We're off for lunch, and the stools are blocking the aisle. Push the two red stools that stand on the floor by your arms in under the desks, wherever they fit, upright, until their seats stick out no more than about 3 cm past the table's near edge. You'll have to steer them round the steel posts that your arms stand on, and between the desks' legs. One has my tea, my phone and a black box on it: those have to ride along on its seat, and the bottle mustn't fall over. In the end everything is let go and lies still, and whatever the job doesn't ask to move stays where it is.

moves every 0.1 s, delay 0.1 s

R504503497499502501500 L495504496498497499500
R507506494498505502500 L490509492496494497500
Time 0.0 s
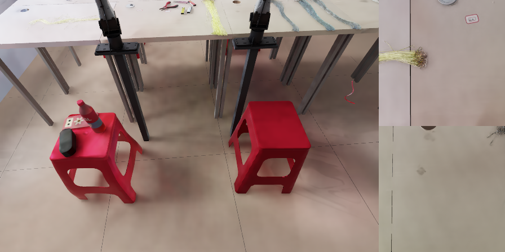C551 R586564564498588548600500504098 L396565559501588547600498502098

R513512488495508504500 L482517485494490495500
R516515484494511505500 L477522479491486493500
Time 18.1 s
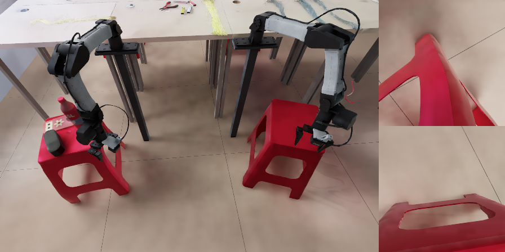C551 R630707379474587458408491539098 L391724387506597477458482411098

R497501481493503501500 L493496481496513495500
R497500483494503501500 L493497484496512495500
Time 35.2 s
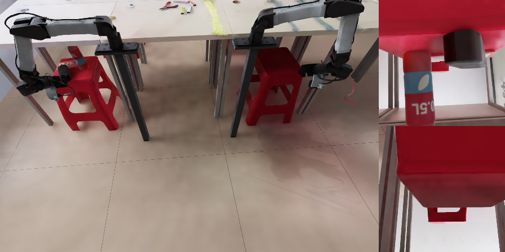C551 R670692504496567574400500495098 L302692498491552585400496491098

done
